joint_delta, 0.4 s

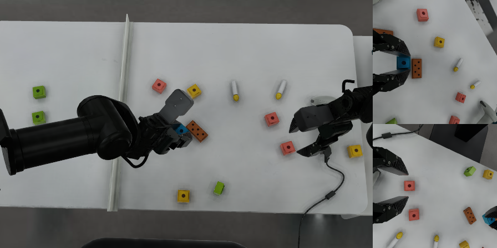R joints -58 -53 73 -64 0 -15 63, 425 -316 74, -10 33 -94, 95 30 0, 52. L joints -75 29 -101 -88 86 32 24, 452 -4 58, 35 -35 -87, -71 -71 0, 31. Camera 116 -23 1155, 31 1 -95, 2 -100 0

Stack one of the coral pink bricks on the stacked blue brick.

R507544509573519460480499 L507443501565500497491487
